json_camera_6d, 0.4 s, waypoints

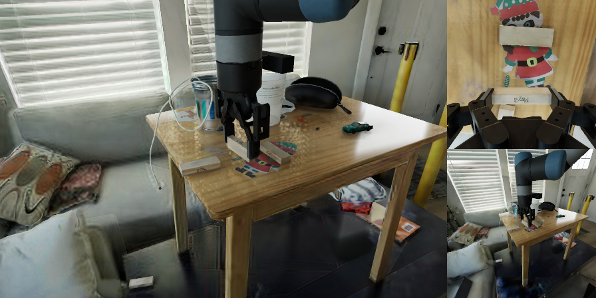R 32 -9 519, 4 88 47, 51 38 -77, 72. Camera 280, -4 -89 -46
{"arm": {"position": [0.032, -0.009, 0.519], "rotation": [0.862, -0.269, 0.430, 0.505, 0.382, -0.774], "gripper": 0.072}}

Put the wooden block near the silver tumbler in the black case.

{"arm": {"position": [0.140, -0.093, 0.563], "rotation": [0.832, -0.294, 0.470, 0.552, 0.364, -0.750], "gripper": 0.053}}
